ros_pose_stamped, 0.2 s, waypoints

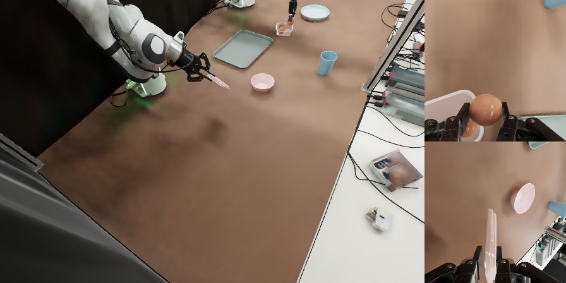R 367 -489 205, 57 42 -71, 25 74 63, 20. L 443 271 106, 20 -49 -85, 8 -86 51, 45. Camera 853 -1124 863, -36 44 -82, 83 55 -8
right_pose: {position: {x: 0.3669, y: -0.4888, z: 0.2049}, orientation: {x: 0.218, y: 0.898, z: 0.292, w: 0.247}}
right_gripper: {position: 0.0200}
left_pose: {position: {x: 0.4433, y: 0.2707, z: 0.1059}, orientation: {x: 0.959, y: 0.066, z: 0.084, w: 0.261}}
left_gripper: {position: 0.0452}

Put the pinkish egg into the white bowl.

right_pose: {position: {x: 0.3668, y: -0.4890, z: 0.2046}, orientation: {x: 0.219, y: 0.898, z: 0.292, w: 0.245}}
right_gripper: {position: 0.0003}
left_pose: {position: {x: 0.4320, y: 0.2356, z: 0.1167}, orientation: {x: 0.958, y: 0.085, z: 0.062, w: 0.266}}
left_gripper: {position: 0.0052}
